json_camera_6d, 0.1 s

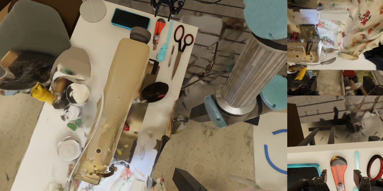R 83 -343 860, -14 51 85, 93 36 -6, 56. L -97 341 348, -46 -1 89, -30 94 -15, 88. Camera 841, 0 -18 -98
{"right": {"position": [0.083, -0.343, 0.860], "rotation": [0.337, -0.782, 0.524, 0.931, 0.359, -0.064], "gripper": 0.056}, "left": {"position": [-0.097, 0.341, 0.348], "rotation": [0.835, 0.335, 0.437, -0.301, 0.942, -0.148], "gripper": 0.088}}

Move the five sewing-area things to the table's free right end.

{"right": {"position": [0.084, -0.352, 0.837], "rotation": [0.337, -0.784, 0.521, 0.931, 0.359, -0.063], "gripper": 0.055}, "left": {"position": [-0.097, 0.341, 0.348], "rotation": [0.835, 0.335, 0.437, -0.301, 0.942, -0.148], "gripper": 0.088}}
